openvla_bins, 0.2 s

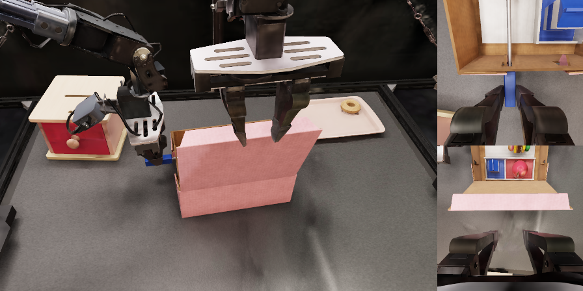R 47 -12 420, 0 73 68, 98 -12 12, 33. L -116 22 666, 0 73 68, 17 67 -72, 14. Camera 530, 0 -73 -69

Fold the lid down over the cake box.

128 138 136 128 128 128 139 128 128 128 128 128 128 0
